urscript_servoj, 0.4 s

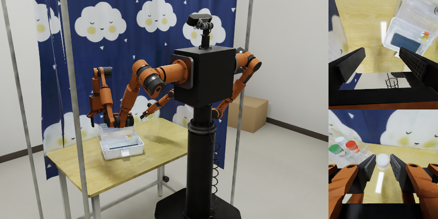R joints 115 -112 -102 -78 -17 58 6, 571 -3 163, 74 18 -65, 21 -98 -3, 32. L joints -120 -88 103 -111 -12 137 -19, 464 403 242, 3 -1 -100, 1 -100 1, 73. Camera -1038 1140 935, 72 -60 -34, -64 -77 0
servoj([1.9989, -1.9562, -1.7841, -1.3558, -0.3035, 1.0065, 0.0964]) # right
rq_move(142) # right
servoj([-2.0967, -1.5341, 1.7945, -1.9305, -0.2071, 2.3956, -0.3403]) # left
rq_move(0) # left

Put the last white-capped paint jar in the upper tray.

servoj([2.1984, -2.0097, -1.8765, -1.1064, -0.1055, 0.9764, -0.0578]) # right
rq_move(180) # right
